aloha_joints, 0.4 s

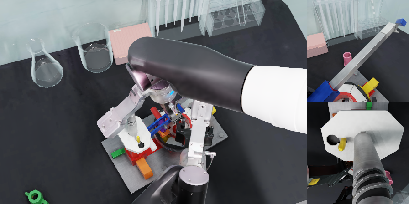R joints 108 1 -129 -61 38 31 68, 497 -47 154, 5 -16 -99, 95 31 0, 18. L joints -29 2 60 -82 -49 31 45, 490 -110 65, 76 -29 -58, -35 -94 0, 48. Camera 93 86 1089, 42 -10 -90, -23 -97 0
[-0.509, 0.036, 1.047, -1.429, -0.853, 0.539, 0.782, 0.69, 1.878, 0.020, -2.245, -1.066, 0.658, 0.548, 1.194, 0.26]

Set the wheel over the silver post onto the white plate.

[-0.513, 0.037, 1.053, -1.402, -0.851, 0.527, 0.757, 0.70, 1.878, 0.020, -2.245, -1.066, 0.658, 0.547, 1.194, 0.00]
